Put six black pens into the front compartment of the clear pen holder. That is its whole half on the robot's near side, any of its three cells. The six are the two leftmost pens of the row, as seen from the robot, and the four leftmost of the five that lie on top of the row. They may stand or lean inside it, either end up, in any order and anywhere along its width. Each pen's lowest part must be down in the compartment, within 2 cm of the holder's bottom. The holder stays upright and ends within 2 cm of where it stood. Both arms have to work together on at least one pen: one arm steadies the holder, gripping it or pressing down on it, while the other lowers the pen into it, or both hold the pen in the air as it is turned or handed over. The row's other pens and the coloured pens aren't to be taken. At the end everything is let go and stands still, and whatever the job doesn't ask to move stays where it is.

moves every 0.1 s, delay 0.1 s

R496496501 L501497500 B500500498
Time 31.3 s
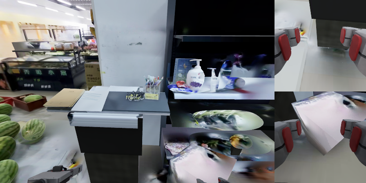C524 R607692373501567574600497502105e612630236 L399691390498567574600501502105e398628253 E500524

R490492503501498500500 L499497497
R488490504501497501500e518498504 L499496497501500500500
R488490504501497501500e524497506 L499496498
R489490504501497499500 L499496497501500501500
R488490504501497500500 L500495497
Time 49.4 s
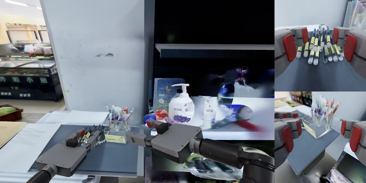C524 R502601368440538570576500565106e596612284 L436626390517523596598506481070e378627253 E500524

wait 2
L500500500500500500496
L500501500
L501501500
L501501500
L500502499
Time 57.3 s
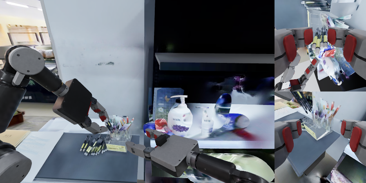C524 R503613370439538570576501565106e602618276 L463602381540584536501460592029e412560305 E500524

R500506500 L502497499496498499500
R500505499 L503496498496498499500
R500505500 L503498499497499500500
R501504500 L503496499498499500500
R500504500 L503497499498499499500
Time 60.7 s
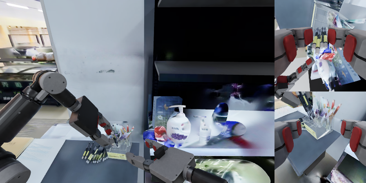C524 R498633368439538570575501566106e601627265 L462627381541587528487476596029e405570303 E500524

L500511501
L500510501
L500510502
L500509502
L500508501
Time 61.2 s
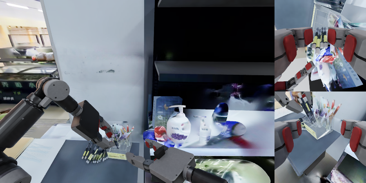C524 R498633368439538570575501566106e601627265 L462633382541587528487475596029e405574303 E500524

L500508501
L500508501
L500506501
L499504501
L500504501
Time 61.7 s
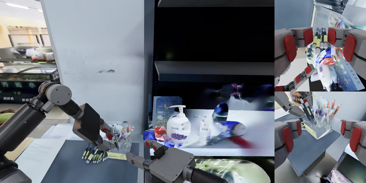C524 R498633368439538570575501566106e601627265 L463637383541587528487475596029e405576303 E500524

L500504501
L500504500
L500503501
L500503501
L500503500
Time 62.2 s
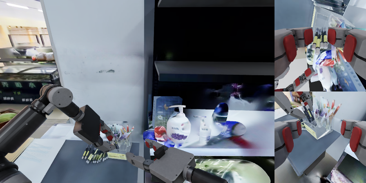C524 R498633368439538570575501566106e601627265 L462639383541587528487475596029e405577302 E500524

L500503500
L500502501
L500502501
hold
L500501500
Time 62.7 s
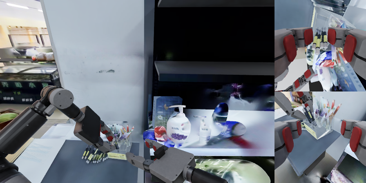C524 R498633368439538570575501566106e601627265 L463641383541587528487475596029e405578302 E500524

L500502500
L500502500
L500502501
L500502501
hold
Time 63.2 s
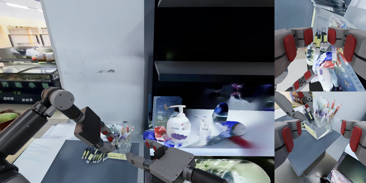C524 R498633368439538570575501566106e601627265 L463642384541587528487475596029e405578302 E500524

L500501500
L500502500
hold
hold
hold
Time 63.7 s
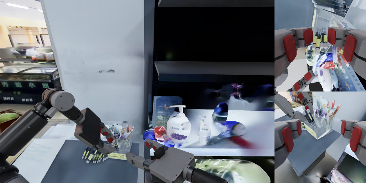C524 R498633368439538570575501566106e601627265 L462643383541587528487476596029e405579302 E500524

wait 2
L500499499500500500507
L500499498500500500507
L501500498500500500509
L501500497500500500510
L500500497500500500506
